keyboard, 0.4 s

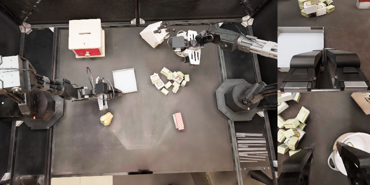R 201 832 361, -35 94 3, -3 -4 100, 42. L -89 890 196, 89 43 14, 15 -1 -99, 1. Camera 917, 0 98 22, 100 0 0

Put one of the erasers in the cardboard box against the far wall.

R> a15 f1 s28 k1 e13 j5 x1 L> x1
